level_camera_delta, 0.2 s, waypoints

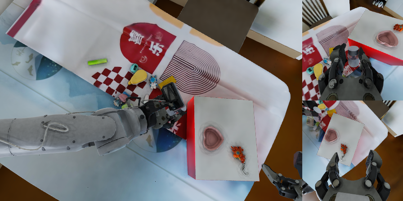R 341 532 -42, -22 68 70, 96 0 30, 87. L 92 603 115, 80 49 34, 40 -1 -92, 33. Camera 754, 0 97 22, 100 0 0

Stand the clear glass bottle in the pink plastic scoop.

R500500500500500500501 L518492477504503489494
